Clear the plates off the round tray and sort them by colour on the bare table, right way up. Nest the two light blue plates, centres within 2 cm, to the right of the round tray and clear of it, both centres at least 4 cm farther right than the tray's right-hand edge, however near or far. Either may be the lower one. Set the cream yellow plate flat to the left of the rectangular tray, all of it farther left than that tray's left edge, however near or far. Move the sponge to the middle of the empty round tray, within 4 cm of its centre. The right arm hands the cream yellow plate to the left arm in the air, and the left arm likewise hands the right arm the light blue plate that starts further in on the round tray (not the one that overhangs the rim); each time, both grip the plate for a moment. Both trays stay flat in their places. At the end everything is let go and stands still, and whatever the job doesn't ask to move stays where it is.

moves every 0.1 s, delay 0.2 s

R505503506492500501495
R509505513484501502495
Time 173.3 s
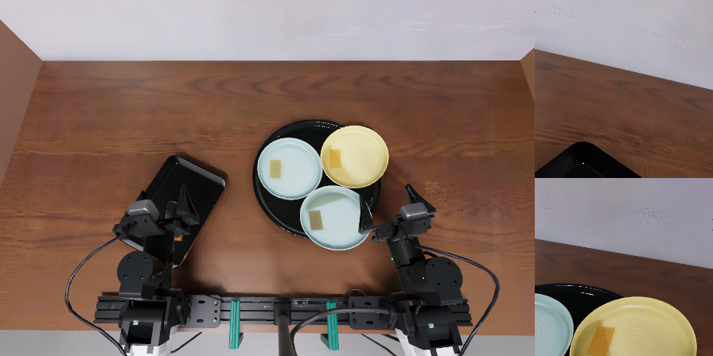C570 R557650293482505598598488519091 L439650295494509599598482508091

R511501517480500503493
R509486518483498505495
R508484519484498505492
R507487519483497505494
R508489520483497504493
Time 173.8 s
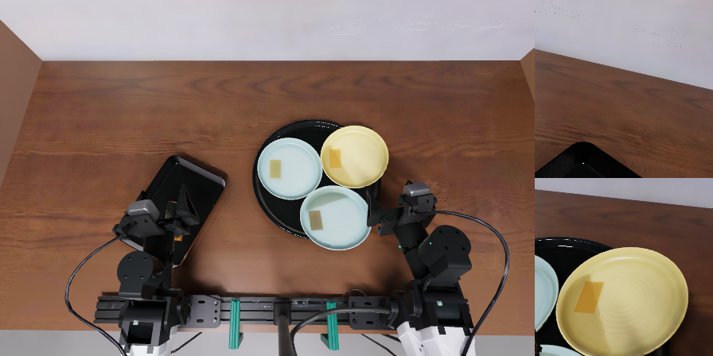C570 R563657298486534593599496516080 L439650295494509599598482508091

R509488522483498503495
R510488523483498503493
R511487524484498502495
R513488525484498502493
R513488526484498502494
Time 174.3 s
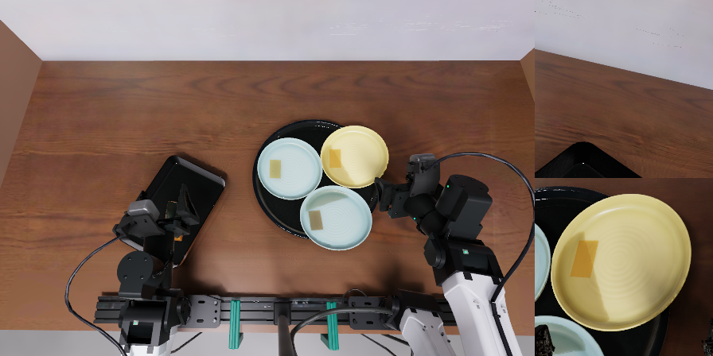C570 R567661304483565574598510515069 L439650295494509599598482508091

R513489526484499502492
R514490526484499501495
R515491527484499501493
R517492528484499501495
R518494528483499500493
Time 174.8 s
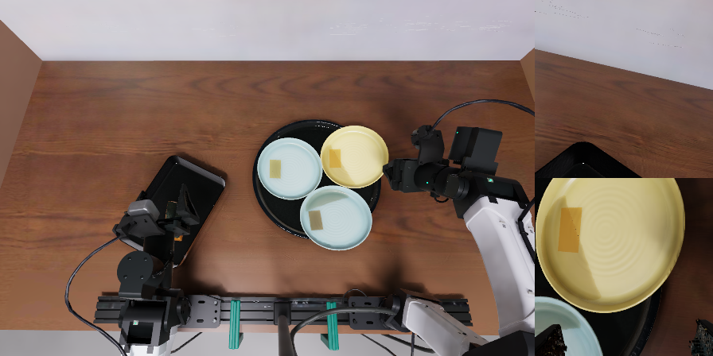C570 R572662310478585548598520509057 L439650295494509599598482508091

R519495528483500500495
R519500528483500500492
R518504527485500500494
R514504521490499499500
R509505516496499498500
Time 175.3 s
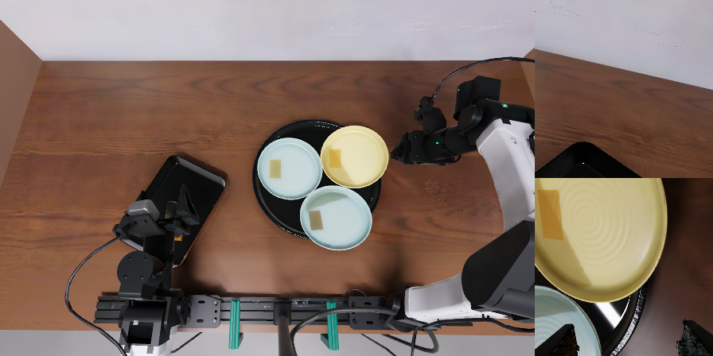C570 R577664318474595518597526501045 L439650295494509599598482508091

R505505512
R503505510500499498500
R502506509
R503507510
R502505510501500499500
